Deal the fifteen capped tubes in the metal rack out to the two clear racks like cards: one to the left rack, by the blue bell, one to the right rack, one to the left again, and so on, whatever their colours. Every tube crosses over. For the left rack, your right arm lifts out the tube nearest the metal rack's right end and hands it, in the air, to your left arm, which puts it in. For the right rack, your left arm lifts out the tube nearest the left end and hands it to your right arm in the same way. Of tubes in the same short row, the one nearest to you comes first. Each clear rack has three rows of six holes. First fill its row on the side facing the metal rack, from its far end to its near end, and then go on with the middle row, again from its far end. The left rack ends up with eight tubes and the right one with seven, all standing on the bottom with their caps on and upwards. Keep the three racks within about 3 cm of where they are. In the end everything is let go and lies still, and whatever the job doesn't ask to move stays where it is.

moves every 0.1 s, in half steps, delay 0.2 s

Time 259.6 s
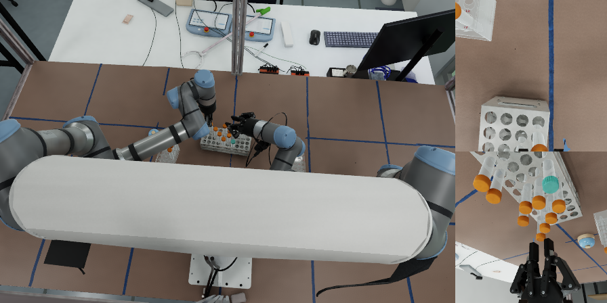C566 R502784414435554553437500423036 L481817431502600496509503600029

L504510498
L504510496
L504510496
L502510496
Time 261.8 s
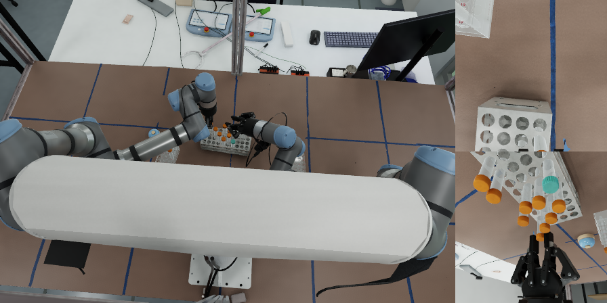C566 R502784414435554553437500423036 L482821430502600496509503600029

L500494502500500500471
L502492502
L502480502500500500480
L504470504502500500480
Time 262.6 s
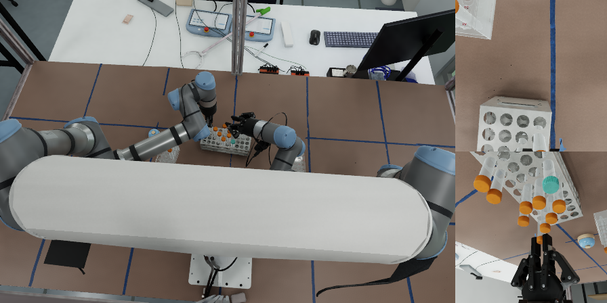C566 R502784414435554553437500423036 L482818430502600497509503600021

L504448502
L504448502
L504448502504500502490
L504448502
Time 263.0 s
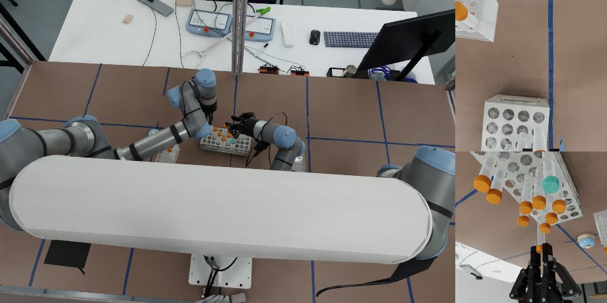C566 R502784414435554553437500423036 L482812430501600498509502600021

L502446502
L502446502
L502446502
L502446502
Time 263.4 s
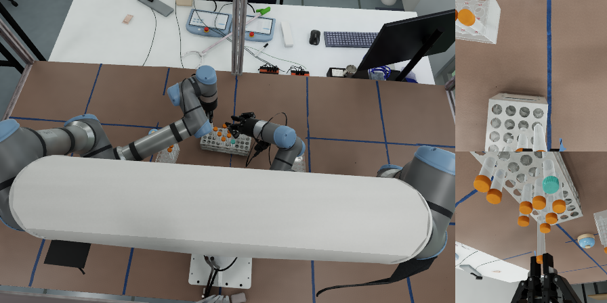C566 R502784414435554553437500423036 L482807430500600499508501600021

L502448502
L502448502
L502448502
L502446502
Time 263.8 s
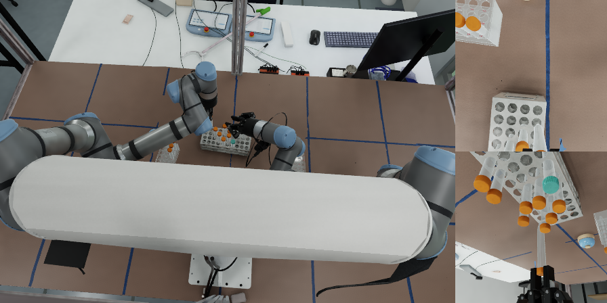C566 R502784414435554553437500423036 L482801430500600499508501600021

L502458502
L502470502
L502480502
L502488502
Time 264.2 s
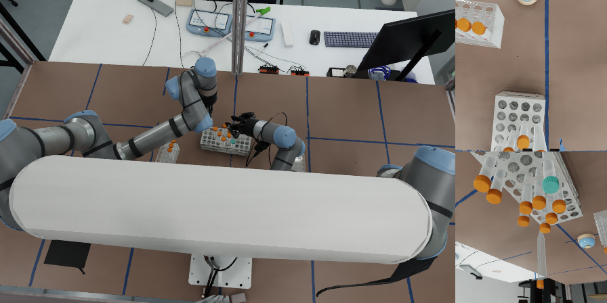C566 R502784414435554553437500423036 L482796430500600499508501600021

L502492502
L502496502
hold
hold
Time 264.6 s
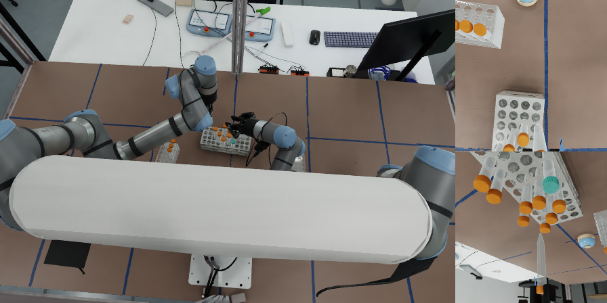C566 R502784414435554553437500423036 L482794430500600499509501600021

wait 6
L506496496500504500490
L521482486500518500490
L542460473500536500490
L565434455500556500490
L582412442500572500490
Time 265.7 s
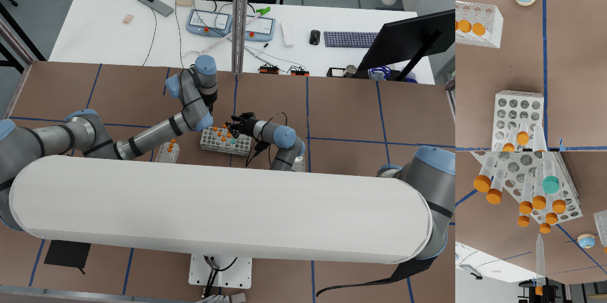C566 R502784414435554553437500423036 L483793430500600499512501599021

L589398433500582500490
L587394429500584500490
L577402434500578500490
L560422445500562500490
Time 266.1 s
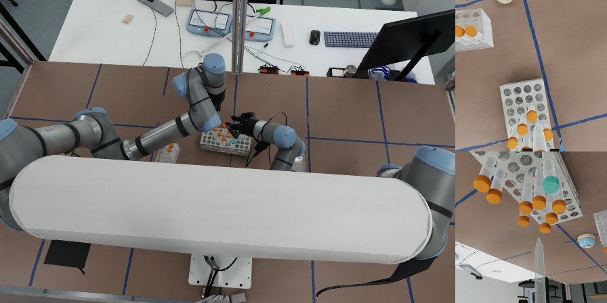C566 R502784414435554553437500423036 L493783423500600499541501591021

L539446461500542500490
L524466476500524500490
L513480487500512500490
L508488493500506500490
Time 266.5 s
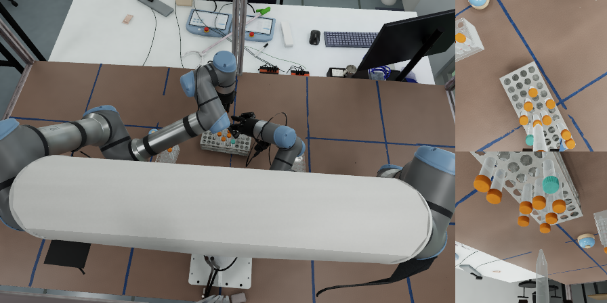C566 R502784414435554553437500423036 L500775417500600499562501579021

L504494496
L504496496
L502496498
hold
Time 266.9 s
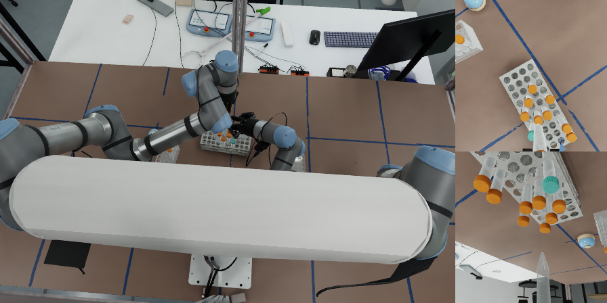C566 R502784414435554553437500423036 L500774417499600499564501577021

hold
hold
hold
hold
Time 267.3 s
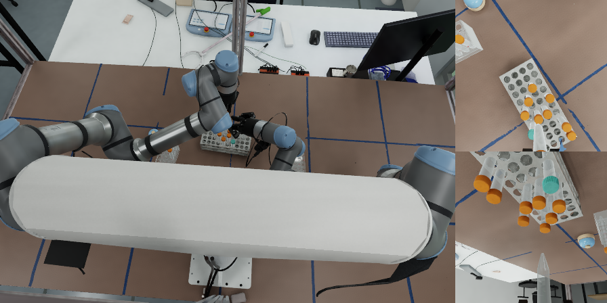C566 R502784414435554553437500423036 L501773416500600499564501577021

R494492504
R489482509
R481474513
R479466520
R481470517
R487478513
R493486509
